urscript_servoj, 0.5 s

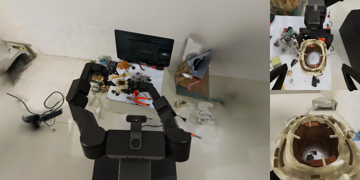R joints -43 2 37 -49 -21 54 13, 520 117 109, 16 94 -32, 99 -17 -1, 71. L joints 65 -30 -53 45 61 -89 -44, 522 167 211, -8 -75 -66, -99 12 -1, 99. Camera -149 3 1249, 49 1 -87, 3 -100 1
servoj([-0.7587, 0.0304, 0.6452, -0.8587, -0.3698, 0.9475, 0.2200]) # right
rq_move(74) # right
servoj([1.1386, -0.5295, -0.9281, 0.7799, 1.0692, -1.5612, -0.7689]) # left
rq_move(3) # left

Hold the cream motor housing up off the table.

servoj([-0.7567, 0.0261, 0.6478, -0.8594, -0.3628, 0.9492, 0.2167]) # right
rq_move(177) # right
servoj([1.1415, -0.5351, -0.9308, 0.7746, 1.0953, -1.5619, -0.8172]) # left
